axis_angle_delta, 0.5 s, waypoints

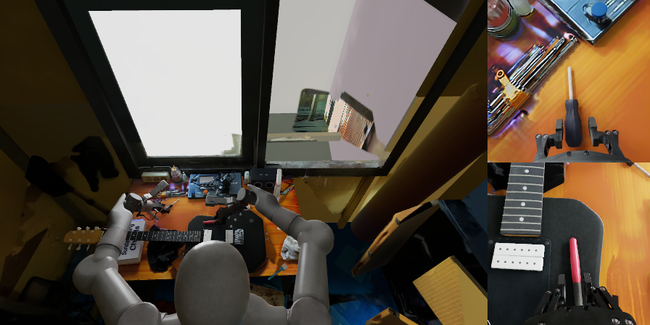R 520 76 78, 2 63 -77, 100 6 8, 23. L 627 359 40, 47 -32 -82, -65 -76 -8, 34. Camera -115 -46 1165, 69 -2 -73, -3 -100 0

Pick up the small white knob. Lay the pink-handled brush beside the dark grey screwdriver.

right position: -0.4 -13.2 3.0; rotation: -0.36 0.22 -0.91 18.3; gripper: 3.0
left position: -3.5 -9.2 7.0; rotation: 0.21 0.22 -0.95 16.1; gripper: 3.5
